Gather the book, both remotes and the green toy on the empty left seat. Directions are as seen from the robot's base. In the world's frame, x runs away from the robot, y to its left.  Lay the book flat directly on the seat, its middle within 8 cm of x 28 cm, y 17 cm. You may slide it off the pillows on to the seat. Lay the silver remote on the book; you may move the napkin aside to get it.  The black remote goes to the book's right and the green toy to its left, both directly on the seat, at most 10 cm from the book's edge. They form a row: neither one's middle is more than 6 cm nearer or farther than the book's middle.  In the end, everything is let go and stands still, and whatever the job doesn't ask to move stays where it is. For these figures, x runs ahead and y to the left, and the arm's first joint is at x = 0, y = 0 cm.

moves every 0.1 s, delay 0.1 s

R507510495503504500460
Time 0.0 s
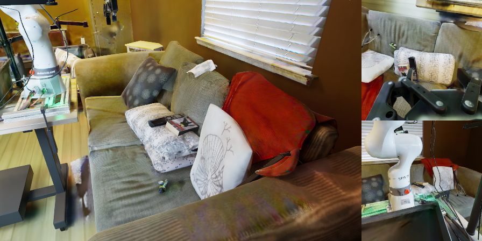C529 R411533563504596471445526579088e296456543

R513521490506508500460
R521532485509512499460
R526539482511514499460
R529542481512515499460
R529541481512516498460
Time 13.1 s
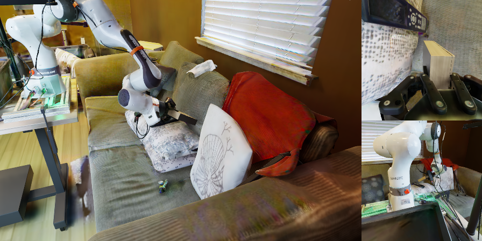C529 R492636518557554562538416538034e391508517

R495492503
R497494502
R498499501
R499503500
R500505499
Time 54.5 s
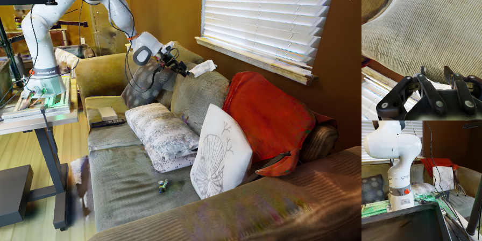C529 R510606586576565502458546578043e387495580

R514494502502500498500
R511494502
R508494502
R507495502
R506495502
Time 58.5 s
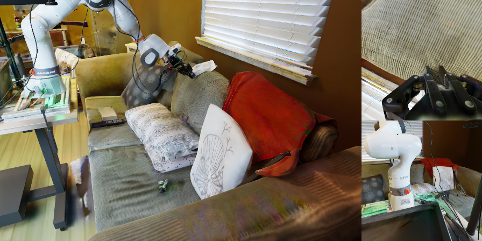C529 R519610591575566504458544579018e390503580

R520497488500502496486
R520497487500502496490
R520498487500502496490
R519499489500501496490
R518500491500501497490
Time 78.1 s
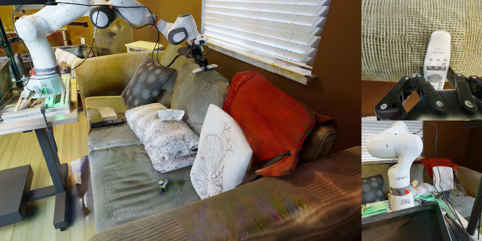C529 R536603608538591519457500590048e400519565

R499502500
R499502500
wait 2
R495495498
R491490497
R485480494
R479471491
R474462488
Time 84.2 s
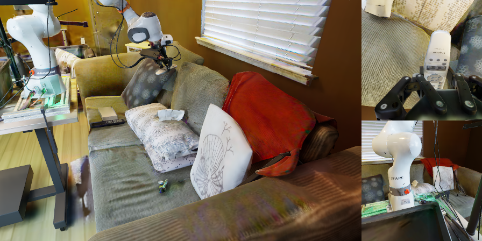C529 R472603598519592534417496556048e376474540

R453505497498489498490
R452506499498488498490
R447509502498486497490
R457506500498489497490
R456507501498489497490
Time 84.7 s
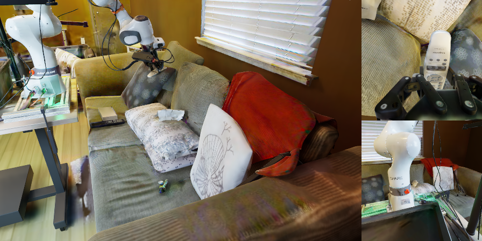C529 R459607600514592536411496546048e373472538

R455508502498488497490
R450511504498487497490
R459508502498489497490
R459510503498489497490
R458511505498488497490
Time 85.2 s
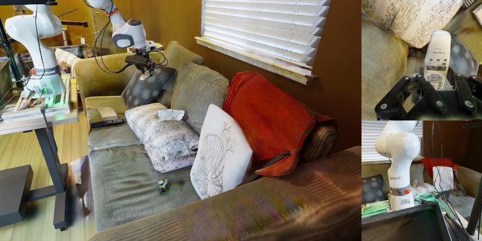C529 R445612603509592538406495534048e372472536

R454514508498486497490
R462510506498488497490
R461512508499488497490
R460514510499487497490
R455517513500486497490
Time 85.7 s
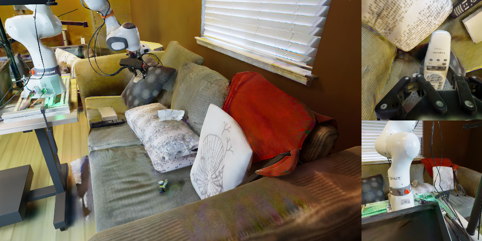C529 R433617606504593537403495522048e372472537

R464514512500489497490
R463515511500488497490
R461517511500487497490
R456520512499486497490
R464516509500489498490
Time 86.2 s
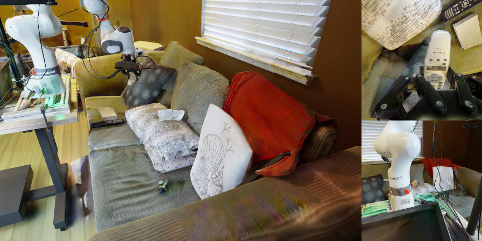C529 R418623611498593537400495508048e375473539

R463516510500488498490
R462516511500487497490
R458519512500486497490
R465515510500488497490
R463515510500488498490
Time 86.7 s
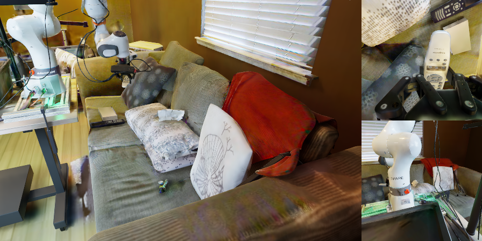C529 R405629616492593536400494495048e379476544

R462515510501487497490
R457518511501486497490
R464514509501489498490
R462515510501488498490
R462515511501487498490
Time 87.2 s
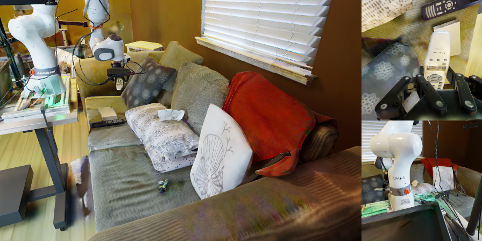C529 R393635620487593534402493483048e382480551

R457518512501486498490
R465514509501489498490
R465518509502489498490
R466521508502488498490
R462526509502487498490
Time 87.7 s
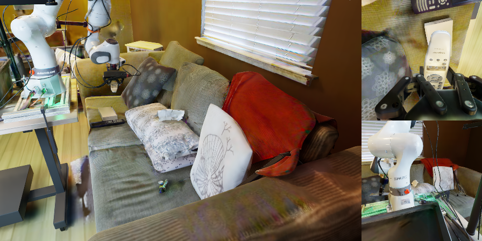C529 R381642624482593532405492470048e386485560

R470521508502490498490
R474526509502491498490
R478532508502492498490
R478538508502491498490
R482531507502493498490
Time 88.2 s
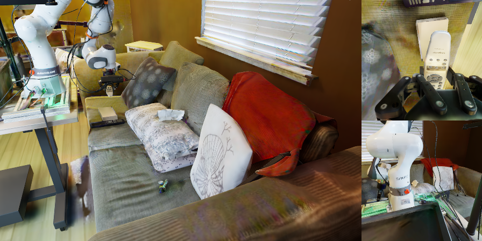C529 R372651626480593529408492462048e389493569

R483535507503494498490
R486538506503494498490
R486543505503494498490
R489534505503495498490
R489537506503496498490
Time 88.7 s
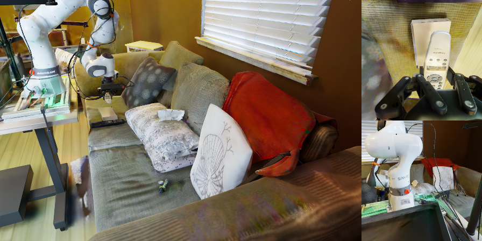C529 R367665627478594528410492457048e393506577

R490536506503496498490
R491535506503496498490
R492528505503496498490
R494524505503497498490
R496520505503497498490
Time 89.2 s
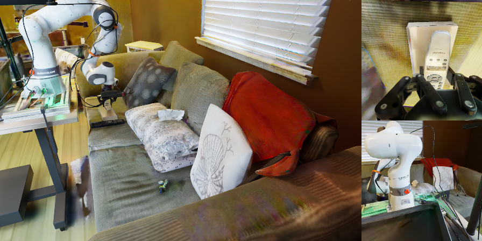C529 R364679628477594527411491454048e395520582

R497516504503498498490
R497513504503498498490
R497510504504498498490
R497507504504498498490
R497506503503498498490
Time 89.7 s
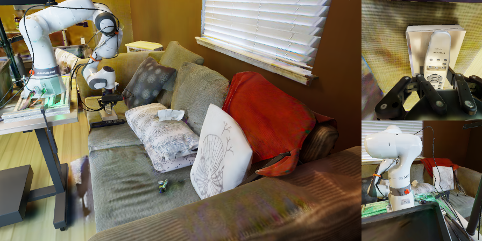C529 R364685628477594527411491454048e395527583

R497505503503498498490
R497503503503498498490
R496502503503497498490
R496501503503497498490
R496499503503497498490
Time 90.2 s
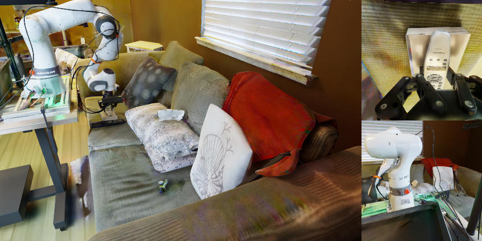C529 R365688628477593527411491454048e395530583

R496498503503498498490
R496497503503498499490
R496497503503498499490
R496497503503498499490
R496497503503498499490
R497497503502499499490
R498497501
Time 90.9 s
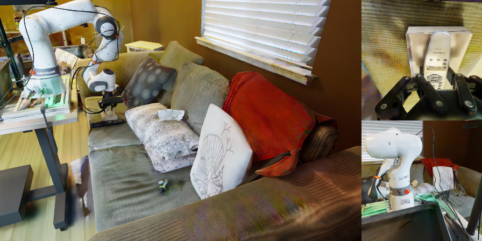C529 R364688629477593528412493453048e395531584

R499497500
R499497500
R499497499
R499497499
R499497499
R499498499
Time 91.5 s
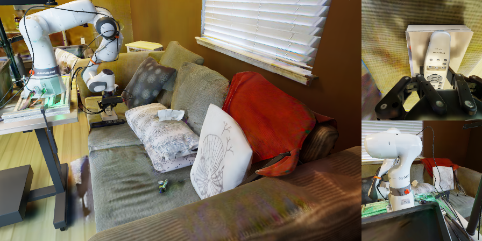C529 R364688629478593529412494453048e395531584

R500498499
R501498500
R501498500
R501498500
R501498500
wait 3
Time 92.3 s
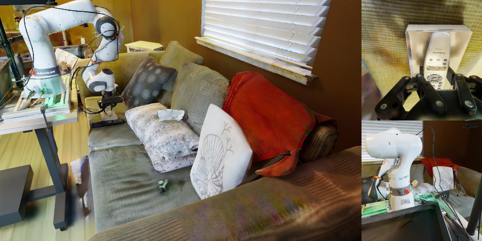C529 R364688629478593529412494453048e395531584

hold
hold
hold
R500500500500500500522
R500500500500500500522
R500499500500500500522
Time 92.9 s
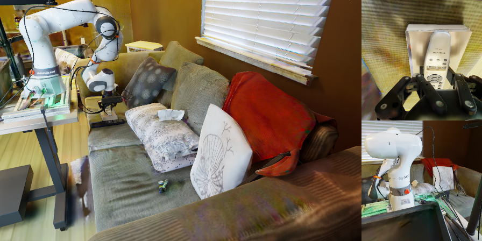C529 R364688629478593529412494453054e395530584

R500499500500500500515
R500485500500500500507
R499471500
R505451494498500500500
R511436488495501500500
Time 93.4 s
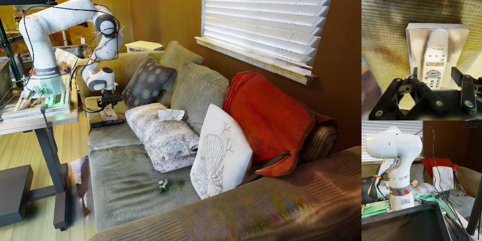C529 R364683629478593529413494451070e394523583

R524433474489503499500
R532434462484504499500
R539438452481505499500
R542442447479505499500
R537452450482505499500
